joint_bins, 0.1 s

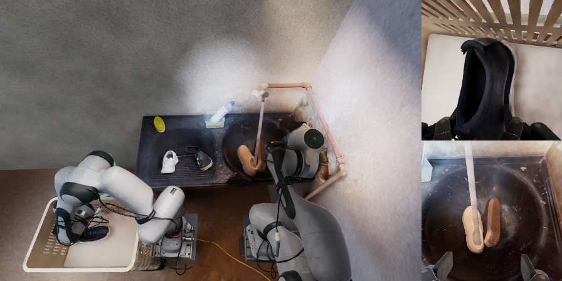R joints -1 -63 -9 -164 -6 128 -5, 348 -302 261, 46 0 -89, 0 -100 0, 89. L joints 63 39 25 -129 6 168 -24, -49 788 -158, -28 8 -96, 95 19 -26, 57. Camera -184 33 1157, 52 2 -85, 3 -100 0

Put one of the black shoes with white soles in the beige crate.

128 128 128 128 128 128 128 255 128 128 128 128 128 128 128 50
